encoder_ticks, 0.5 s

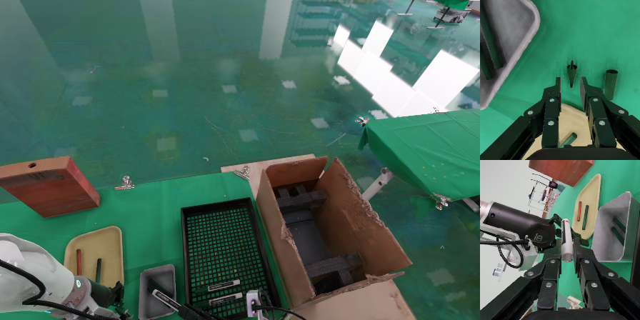R joints 19 -65 -40 39 -12 -66 -6, 295 13 152, 59 79 -14, 23 -33 -92, 13. L joints -93 64 109 -72 102 57 -3, 345 215 37, 0 0 -100, -66 75 0, 22. Camera 221 -57 778, 63 -18 -75, -19 -98 7
2265,1310,1591,2490,1915,1294,1985,13,995,2780,3288,1225,3212,2694,2010,22

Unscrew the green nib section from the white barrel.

2264,1308,1592,2489,1916,1293,1985,0,1007,2750,3199,1180,3253,2769,1467,22
